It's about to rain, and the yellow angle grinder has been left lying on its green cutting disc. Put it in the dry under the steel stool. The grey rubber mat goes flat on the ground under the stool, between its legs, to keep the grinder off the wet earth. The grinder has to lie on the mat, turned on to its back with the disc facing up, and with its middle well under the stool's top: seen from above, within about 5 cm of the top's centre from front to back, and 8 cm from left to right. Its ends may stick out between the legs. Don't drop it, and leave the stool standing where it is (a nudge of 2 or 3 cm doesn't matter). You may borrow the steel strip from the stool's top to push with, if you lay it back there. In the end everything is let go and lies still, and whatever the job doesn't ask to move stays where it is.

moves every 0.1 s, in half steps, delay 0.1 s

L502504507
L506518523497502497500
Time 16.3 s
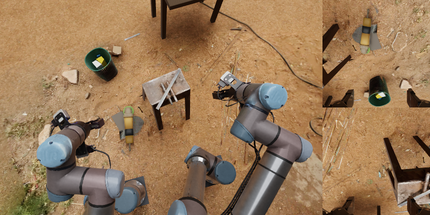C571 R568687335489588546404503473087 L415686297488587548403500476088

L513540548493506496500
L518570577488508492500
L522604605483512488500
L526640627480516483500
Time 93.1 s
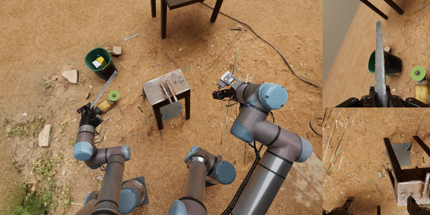C571 R568687335489588546404503473087 L402725333483550585556576467020

L758498579485506426490
L702498556486504443490
L711496542484504445490
L720494528479502445490
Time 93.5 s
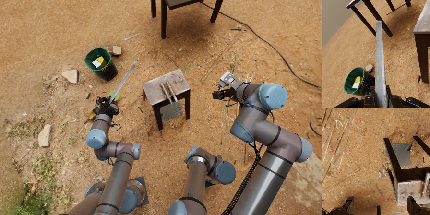C571 R568687335489588546404503473087 L430725342500557582574555462020

L740494515476502442490
L753492500472500441490
L751492485469500444490
L741490472468498448490
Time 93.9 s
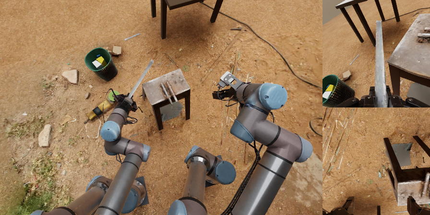C571 R568687335489588546404503473087 L458724344515563576584532457020

L722490459468498455490
L696490454470498461490
L667490453472498468490
L632492457479498475490
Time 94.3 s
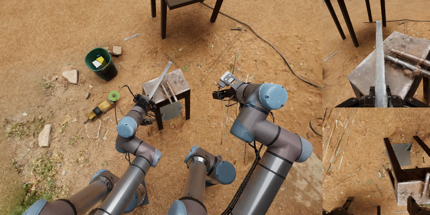C571 R568687335489588546404503473087 L484724340527568568589510455020

L595492469483498482490
L559494478489498488490
L533496487494498494490
L517496493
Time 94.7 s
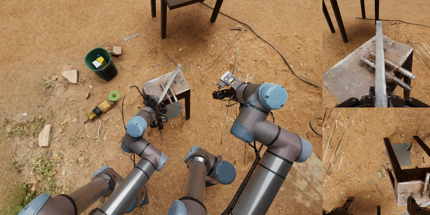C571 R568687335489588546404503473087 L495723336531571563589501455020

L509498497
L504498499
hold
hold
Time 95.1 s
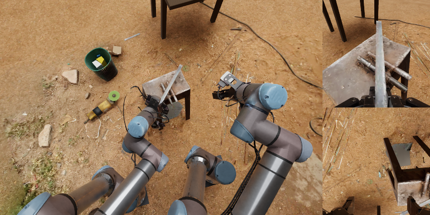C571 R568687335489588546404503473087 L496723335532571563589500455020

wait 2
L499506502
L499512502498500501490
L498518501
L497522503
L497524503498500501490
L497524503
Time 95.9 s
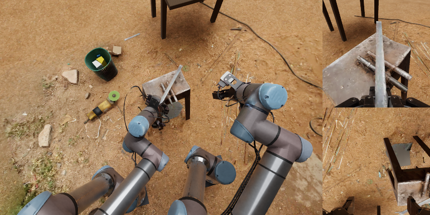C571 R568687335489588546404503473087 L497724336531572562590500455020

L498524501497500503490
L498522501
L498520501
L498518501498500501490
